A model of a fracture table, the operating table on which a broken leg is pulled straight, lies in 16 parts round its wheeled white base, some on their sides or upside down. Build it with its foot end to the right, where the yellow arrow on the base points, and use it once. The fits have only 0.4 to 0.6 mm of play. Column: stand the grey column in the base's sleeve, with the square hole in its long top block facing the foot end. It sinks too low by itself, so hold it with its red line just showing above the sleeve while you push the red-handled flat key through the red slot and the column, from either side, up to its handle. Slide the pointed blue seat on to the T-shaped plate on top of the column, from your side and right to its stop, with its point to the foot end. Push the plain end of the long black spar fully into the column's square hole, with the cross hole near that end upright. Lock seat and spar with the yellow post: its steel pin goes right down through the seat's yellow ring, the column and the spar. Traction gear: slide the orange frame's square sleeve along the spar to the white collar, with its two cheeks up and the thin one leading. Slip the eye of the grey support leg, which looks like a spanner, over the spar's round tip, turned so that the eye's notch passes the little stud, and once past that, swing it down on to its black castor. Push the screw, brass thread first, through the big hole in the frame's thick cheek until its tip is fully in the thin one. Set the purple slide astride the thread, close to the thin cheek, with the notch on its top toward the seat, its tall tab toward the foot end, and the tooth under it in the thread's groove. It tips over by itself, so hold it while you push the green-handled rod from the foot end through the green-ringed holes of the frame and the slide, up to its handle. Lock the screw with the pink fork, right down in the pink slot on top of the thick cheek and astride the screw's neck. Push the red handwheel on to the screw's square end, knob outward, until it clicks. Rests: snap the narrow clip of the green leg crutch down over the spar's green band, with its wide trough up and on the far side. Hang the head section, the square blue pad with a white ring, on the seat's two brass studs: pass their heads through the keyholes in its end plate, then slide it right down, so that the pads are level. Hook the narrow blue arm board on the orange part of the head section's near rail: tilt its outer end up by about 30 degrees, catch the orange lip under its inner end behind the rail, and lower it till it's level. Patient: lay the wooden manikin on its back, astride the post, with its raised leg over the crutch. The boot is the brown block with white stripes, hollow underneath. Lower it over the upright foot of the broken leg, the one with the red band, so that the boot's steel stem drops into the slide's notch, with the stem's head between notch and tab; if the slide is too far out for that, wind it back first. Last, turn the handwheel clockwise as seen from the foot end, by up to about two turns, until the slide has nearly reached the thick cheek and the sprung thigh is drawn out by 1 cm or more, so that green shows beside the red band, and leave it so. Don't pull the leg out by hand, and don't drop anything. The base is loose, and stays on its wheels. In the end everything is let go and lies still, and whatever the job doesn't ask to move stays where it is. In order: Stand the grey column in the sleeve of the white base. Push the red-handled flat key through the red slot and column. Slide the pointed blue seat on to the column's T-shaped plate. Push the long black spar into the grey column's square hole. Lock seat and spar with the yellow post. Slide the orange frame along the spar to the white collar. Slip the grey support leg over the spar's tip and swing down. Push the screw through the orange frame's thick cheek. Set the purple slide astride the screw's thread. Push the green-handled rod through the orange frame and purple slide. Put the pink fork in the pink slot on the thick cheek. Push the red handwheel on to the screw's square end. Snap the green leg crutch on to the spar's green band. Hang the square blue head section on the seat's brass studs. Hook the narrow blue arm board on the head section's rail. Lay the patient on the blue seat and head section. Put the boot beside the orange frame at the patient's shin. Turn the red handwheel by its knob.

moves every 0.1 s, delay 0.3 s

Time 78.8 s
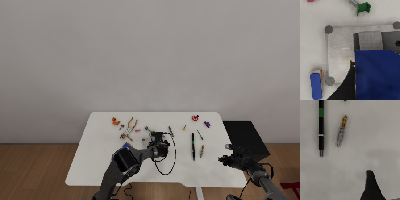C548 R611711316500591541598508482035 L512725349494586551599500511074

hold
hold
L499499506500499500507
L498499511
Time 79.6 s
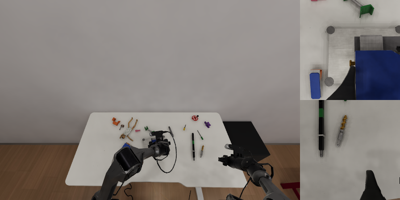C548 R611711316500591541598508482035 L512725351491586550599501515074

L496499516
L496499514
L497499511
L497499509
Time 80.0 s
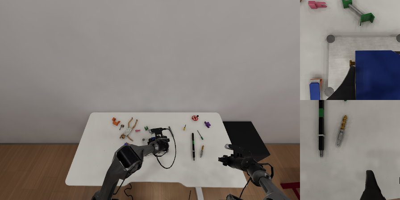C548 R611711316500591541598508482035 L511725356491586550599502515074

L497499507
L498499505
L498499503
L498499503
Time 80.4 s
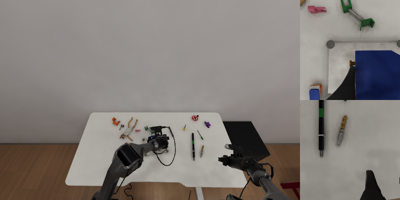C548 R611711316500591541598508482035 L510725359491586550599502515074

L498499503
L498499503
L498499502
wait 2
L500500501501500499490
L500500500
L500500500500500499516
L500500500500500499517
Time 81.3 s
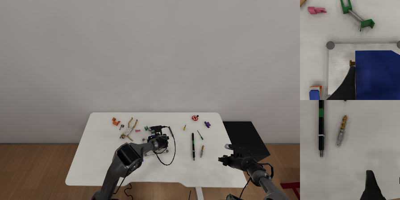C548 R611711316500591541598508482035 L510725359491586550599502515074

L500500499500500500512
L497500498
L497499497
L498500498
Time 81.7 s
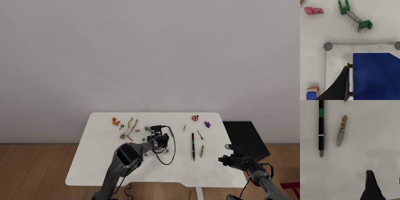C548 R611711316500591541598508482035 L511725360493586550599499515088

L498500498
L498499498
L499499498
hold
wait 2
